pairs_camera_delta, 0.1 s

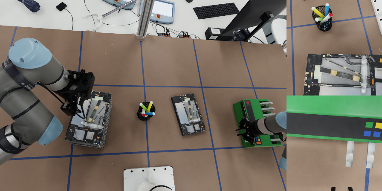R 536 206 970, -17 36 92, 13 93 -34, 24. L -241 23 686, 9 41 91, -12 91 -39, 88. Camera 980, 17 -37 -92

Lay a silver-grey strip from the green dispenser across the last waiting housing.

R: position x=+22 y=+7 z=-8 rotation rx=-1.1 ry=+2.6 rz=+5.4 grip=+1 | L: position x=+0 y=+0 z=+0
